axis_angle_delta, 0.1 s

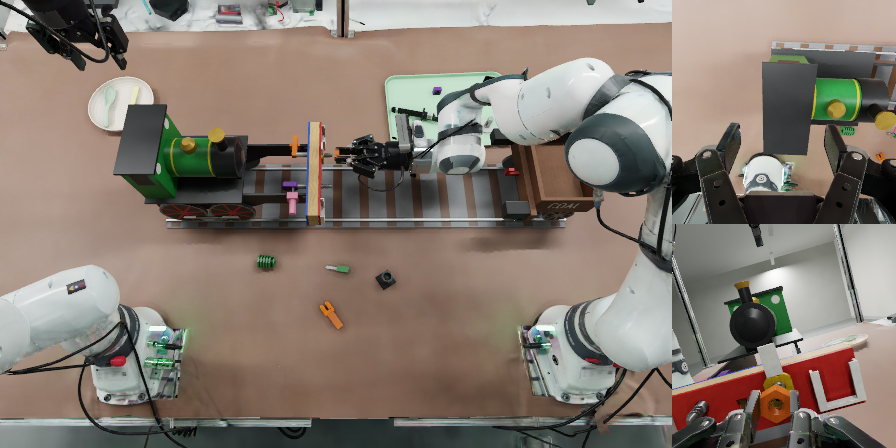R 428 17 152, 2 100 0, 97 -2 -24, 25. L 445 457 456, -1 1 -100, 3 -100 -1, 70. Camera -92 21 1039, 35 1 -94, 0 -100 -1

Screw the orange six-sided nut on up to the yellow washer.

right position: 0.2 0.0 0.0; rotation: -0.16 0.92 -0.35 1.4; gripper: 0.0
left position: 0.0 0.0 0.0; gripper: 7.0
